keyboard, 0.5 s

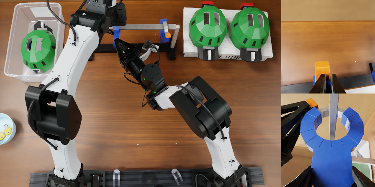R -76 741 425, -61 -10 78, -1 99 12, 42. L -77 683 513, 20 71 67, 98 -18 -10, 9. Camera 894, 0 95 31, 100 0 0

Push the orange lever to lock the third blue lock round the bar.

R> d2 f6 w1 k1 x42 L> d2 r6 s1
